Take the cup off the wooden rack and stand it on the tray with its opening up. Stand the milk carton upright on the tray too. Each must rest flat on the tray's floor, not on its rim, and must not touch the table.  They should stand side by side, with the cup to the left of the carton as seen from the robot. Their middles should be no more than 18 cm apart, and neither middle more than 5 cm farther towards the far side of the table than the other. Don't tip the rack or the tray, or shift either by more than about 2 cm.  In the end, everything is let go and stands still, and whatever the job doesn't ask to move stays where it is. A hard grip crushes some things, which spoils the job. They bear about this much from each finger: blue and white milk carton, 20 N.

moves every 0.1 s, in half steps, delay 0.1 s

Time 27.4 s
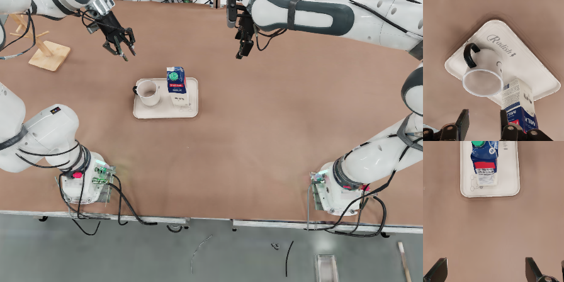C568 R522689419474597499499500600085e615600329 L414717433539582458567506574036e358605360

hold
hold
hold
hold
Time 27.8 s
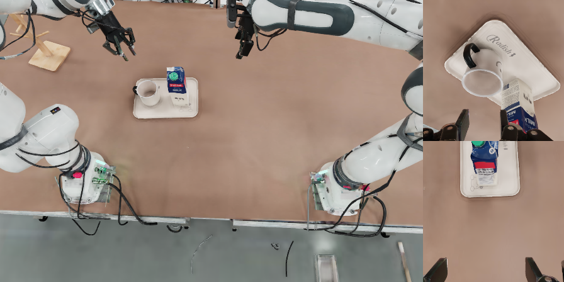C568 R522689419474597499499500600085e615600329 L414717434539582458567506574036e358605360

done
